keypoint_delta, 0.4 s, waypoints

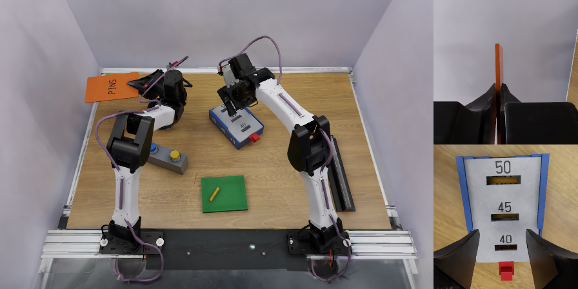R 62 858 633, -30 87 40, 80 0 59, 59. L -307 776 684, -84 1 54, 0 100 0, 4. Camera 979, -1 87 49, 100 1 0

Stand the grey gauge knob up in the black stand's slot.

R541486451569532418555532410 L500500500499495499499504499
